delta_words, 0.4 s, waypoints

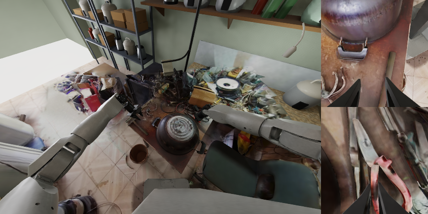R 327 821 466, -14 98 17, 86 4 50, 11. L -160 688 406, 57 79 -23, -45 7 -89, 36. Base. Head 0 54. Camera 837, 0 80 59, 100 1 0

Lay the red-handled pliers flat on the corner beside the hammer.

R left 4 up 54 away 5 tipaway 1 ccw 1 tipleft 6 close 11 L right 4 up 30 away 6 tipnear 4 ccw 4 tipright 9 open 1 B500500500
